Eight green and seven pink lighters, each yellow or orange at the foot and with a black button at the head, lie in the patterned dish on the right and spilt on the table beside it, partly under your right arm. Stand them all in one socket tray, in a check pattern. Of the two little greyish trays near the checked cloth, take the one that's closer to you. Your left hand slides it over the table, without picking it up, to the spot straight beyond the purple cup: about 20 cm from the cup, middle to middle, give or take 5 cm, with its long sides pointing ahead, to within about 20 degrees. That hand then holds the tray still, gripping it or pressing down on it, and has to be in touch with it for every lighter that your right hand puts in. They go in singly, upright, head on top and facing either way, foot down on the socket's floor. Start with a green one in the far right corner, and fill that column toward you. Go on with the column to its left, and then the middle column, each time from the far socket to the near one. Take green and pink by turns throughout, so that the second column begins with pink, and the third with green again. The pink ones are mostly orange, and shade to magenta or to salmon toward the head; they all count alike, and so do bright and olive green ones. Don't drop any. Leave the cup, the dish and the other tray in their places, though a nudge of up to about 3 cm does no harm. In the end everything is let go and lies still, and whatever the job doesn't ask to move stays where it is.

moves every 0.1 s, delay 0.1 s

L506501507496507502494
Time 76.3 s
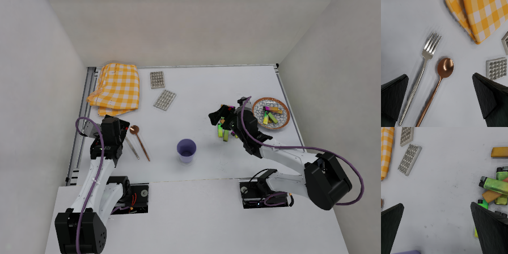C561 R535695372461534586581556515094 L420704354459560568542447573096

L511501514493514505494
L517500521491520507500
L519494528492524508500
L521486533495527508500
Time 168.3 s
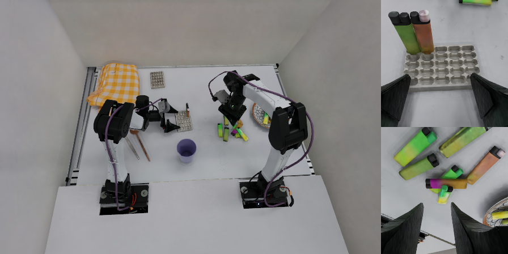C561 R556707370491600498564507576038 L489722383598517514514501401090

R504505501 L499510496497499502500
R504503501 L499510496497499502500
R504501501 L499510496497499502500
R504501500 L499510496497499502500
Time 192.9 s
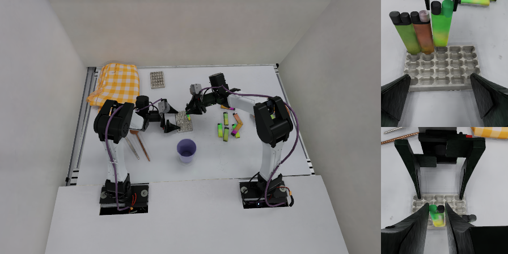C561 R498701382406531485483498599021 L489722382598517513513501401090

R499513500 L499510497497499503500
R499512499 L499510497497499502500
R499507499 L499510497497499502500
R500504499 L499510497497499502500
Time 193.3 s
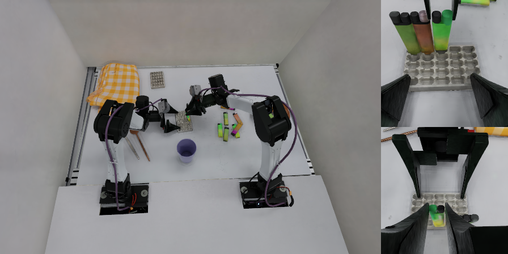C561 R497703382406531484482499598021 L489722382598517513513501401090

R500504499 L499510497497499502500
R500504500 L499510497497499502500
R500503500 L499510497497499502500
R500504500 L499510497497499503500
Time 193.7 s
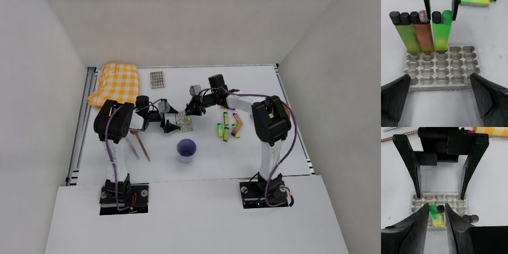C561 R497703382406530483482498598021 L489722382598517513513501401090

R500503500 L499510497497499502500
R500503500 L499510497497499502500
R500503500 L499509497497499502500
R500503500 L499510497497499502500
R500503500 L499510497497499502500
R501503500 L499510497497499502500
R501503500 L499510497497499502500
R500503500 L499510497497499503500
R501503500 L499510497497499503500
R500502499 L499510497497499502500
R500502497 L499509498498499502500
R500502497 L499509498498499502500
R499502497 L499510497497499502500
R500501497 L499510497497499502500
R500501497 L499510497497499502500
R500501497 L499510497497499502500
R500501497 L499510497497499502500
R500501497 L499510497497499502500
R502500498 L499510497497499502500
R502498499 L499510497497499502500
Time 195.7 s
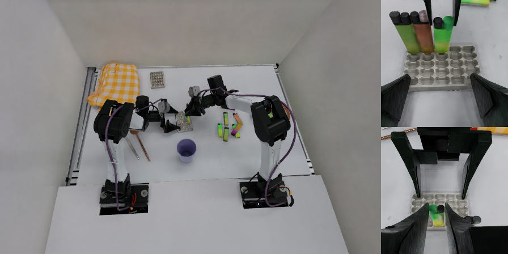C561 R497705381407532483482498598021 L489722382598517513513501401090

R502497499 L499510497497499503500
R501497499 L499510497497499503500
R501497499 L499510497497499502500
R501497499 L499509498498499502500
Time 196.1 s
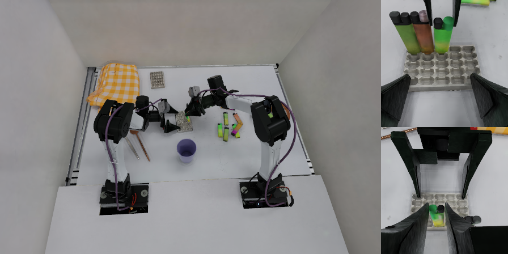C561 R497705381407532484482498598021 L489722382598517513513501401090

R501497499 L499509498498499502500
R501497499 L499510497497499503500
R501497499 L499510497497499502500
R501497499 L499510497497499502500
R500497498 L499509497497499502500
R500496499 L499510497497499502500
R500496499 L499510497497499503500
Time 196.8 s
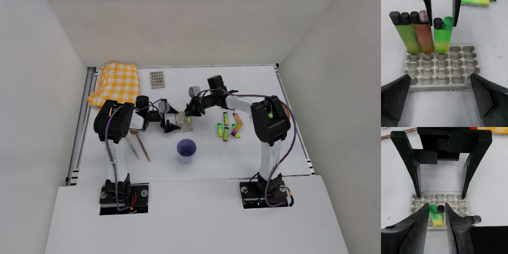C561 R497705381407532484482498598021 L489722382598517513513501401090

R500496499 L499510497497499503500
R500496499 L499510497497499502500
R500496499 L499509498498499502500
R500497499 L499509498498499502500
R500496499 L499510497497499502500
R499496499500499501514 L499510497497499502500
R500496500 L499510497497499503500
R499496500 L499510498497499503500
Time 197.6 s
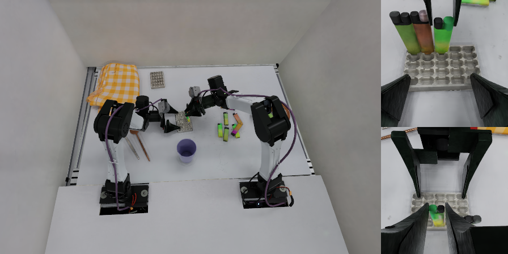C561 R497705381407532483482500598027 L489722382598516513513501401090

R499497504503500501493 L499510498497499503500
R498495506504500502492 L499509498498499502500
R498493507505500502493 L499509498498499502500
R499488507505500502500 L499509498498499502500
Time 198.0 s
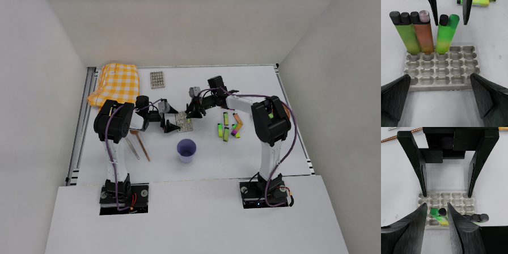C561 R498705379407532482482504598027 L489722382598516513513501401090

R501483507505500502500 L499510498497499503500
R506475508505500502500 L499510498497499503500
R511467509506500502500 L499510498497499503500
R521460512507499503500 L499509498498499502500
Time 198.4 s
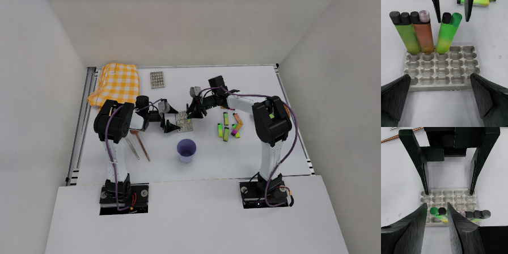C561 R499704379407533482483507598027 L489722382598516513513501401090

R528456513508498504500 L499509498498499502500
R531466504512498497509 L499509498498499502500
R530479494514498490509 L499510498497499503500
R528489485516497483508 L499510498497499503500
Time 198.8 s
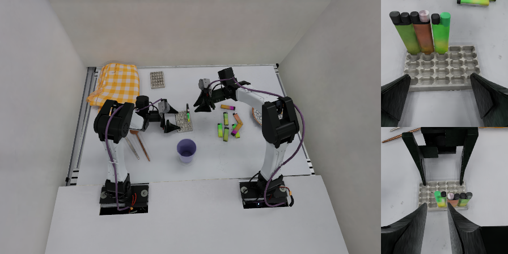C561 R509695382407534485486504599030 L489722382598516513513501401090

R527496484518497479500 L499510498497499503500
R529503486519496476500 L499509498498499502500
R530508487518496474500 L499509498498499502500
R530512487517494473500 L499509498498499502500
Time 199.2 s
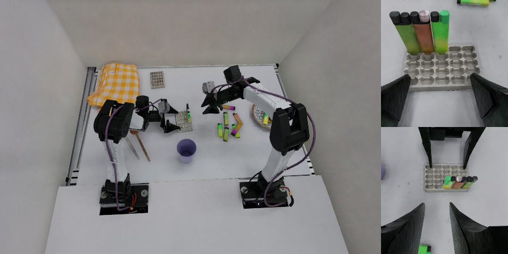C561 R517691377414550489484493598033 L489722382598516513513501401090

R530514486516493472500 L499510498497499503500
R530515486516492472500 L499510498497499503500
R531514486515491472500 L499510498497499503500
R531513487515489472500 L499509498498499502500
